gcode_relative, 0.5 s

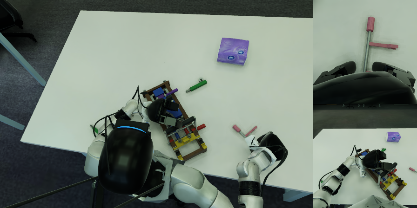R 199 -357 30, 30 40 -87, 83 -55 3, 27, tips -29 68 129, -29 103 123, -56 44 53. L 200 -78 123, -23 -83 -51, -47 -36 80, 16, tips 22 70 121, 27 98 122, 53 40 49. Camera -98 -164 902, 42 21 -88, 20 -97 -14

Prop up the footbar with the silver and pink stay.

T1 G91 G1 X-8.6 Y-8.1 Z-1.9 A1.2 B0.5 C-3.5 S34.5
T2 G91 G1 X0.0 Y0.0 Z0.0 A0.0 B0.0 C0.0 S0.0
